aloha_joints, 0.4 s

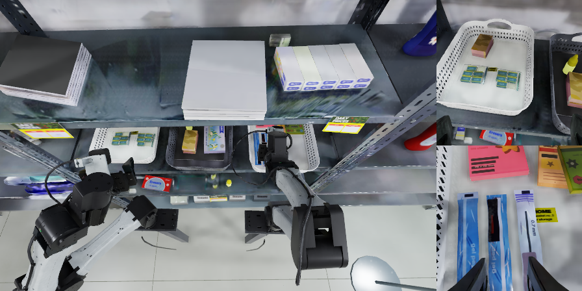R joints 5 62 19 -3 7 4, 286 -227 444, 71 -6 -70, -6 -100 3, 31. L joints -41 10 53 -80 -42 -29, 119 277 640, 89 11 -45, 15 -99 4, 89. Camera -125 -44 1241, 46 3 -89, 3 -100 -2
[-0.716, 0.174, 0.919, -1.391, -0.731, -0.509, 0.90, 0.081, 1.074, 0.330, -0.044, 0.117, 0.078, 0.32]

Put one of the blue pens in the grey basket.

[-0.716, 0.174, 0.919, -1.391, -0.731, -0.509, 0.90, 0.072, 1.081, 0.302, -0.009, 0.066, 0.066, 0.32]
